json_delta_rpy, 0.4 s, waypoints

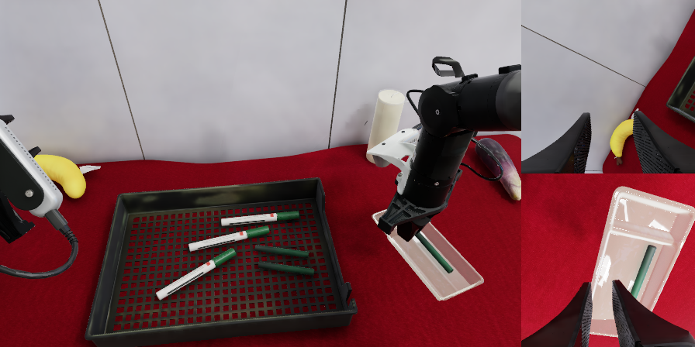R 357 -238 81, 1 0 -100, 56 -83 0, 16. L 337 249 312, 92 -18 -34, -38 -47 -79, 34. Camera -16 6 570, 73 -4 -69, -8 -100 -3

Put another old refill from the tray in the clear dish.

{"right": {"position": {"x": -6.9, "y": 147.4, "z": -2.7}, "rotation": {"roll": -0.2, "pitch": -0.7, "yaw": 30.7}, "grip": 0.15}, "left": {"position": {"x": -0.1, "y": 0.0, "z": 0.0}}}
